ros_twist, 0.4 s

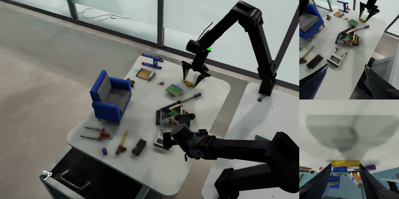R 360 -242 17, 10 50 -86, -98 20 1, 69. L 237 166 131, 43 -63 -65, -83 -56 0, 93. Camera 58 757 1024, 32 -58 -75, -88 -48 0

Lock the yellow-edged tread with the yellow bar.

right_twist: {linear: {x: -0.003, y: 0.003, z: 0.027}, angular: {x: -0.03, y: -0.06, z: 0.06}}
right_gripper: {position: 0.028}
left_twist: {linear: {x: 0.000, y: 0.000, z: 0.000}, angular: {x: 0.00, y: 0.00, z: 0.00}}
left_gripper: {position: 0.094}
